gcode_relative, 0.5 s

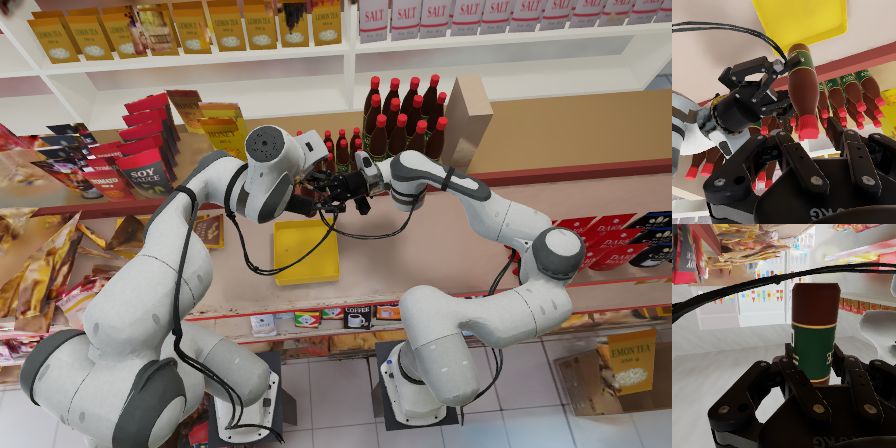R 433 24 269, -27 96 0, -96 -27 0, 44. L 433 21 376, 40 -15 -90, 34 94 -1, 45. Camera -161 -16 1234, 47 -3 -88, -8 -100 -1

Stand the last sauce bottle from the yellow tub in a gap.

T1 G91 G1 X0.0 Y-0.2 Z0.3 A0.0 B0.0 C0.0 S4.0
T2 G91 G1 X-1.0 Y0.3 Z0.1 A0.5 B-0.4 C0.0 S4.8
